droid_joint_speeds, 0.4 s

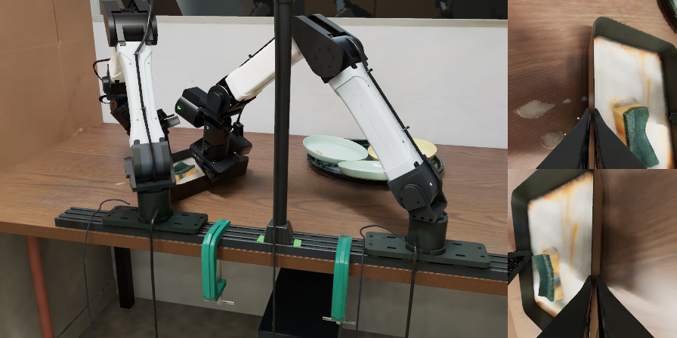R joints 70 128 92 -29 21 95, 236 211 35, 47 24 -85, -38 -81 -44, 7. L joints 34 114 68 -45 37 57, 334 364 31, 33 -49 -80, -42 -84 34, 6. Camera -798 -141 438, 92 22 -33, 24 -97 0

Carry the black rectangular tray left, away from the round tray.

[-0.01, -0.07, 0.17, -0.23, 0.00, -0.01, 1.00, -0.01, -0.11, 0.13, -0.22, 0.01, 0.00, 1.00]
